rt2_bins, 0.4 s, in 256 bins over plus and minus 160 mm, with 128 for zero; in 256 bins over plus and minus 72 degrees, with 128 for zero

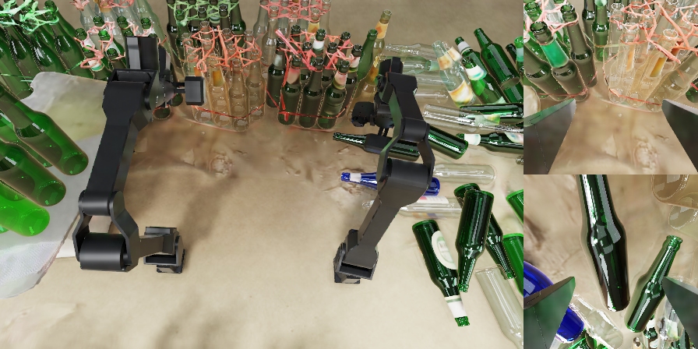R 386 -345 111, 18 -32 -93, 91 -31 29, 86. L 354 234 281, 75 1 -67, 2 -100 0, 85. Camera -174 -3 853, 47 1 -88, 5 -100 2

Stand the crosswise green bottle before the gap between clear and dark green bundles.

0 125 118 113 126 141 141 0 128 128 128 128 128 128 2
